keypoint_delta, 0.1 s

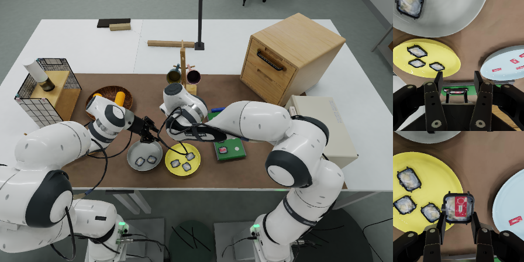R -65 925 552, 4 100 -1, -3 1 100, 37. L -178 918 551, 65 76 3, -5 0 100, 49. Camera 1037, 1 85 53, 100 -2 0

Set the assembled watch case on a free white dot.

R545503491490501538492500464 L481494494502501492498501501
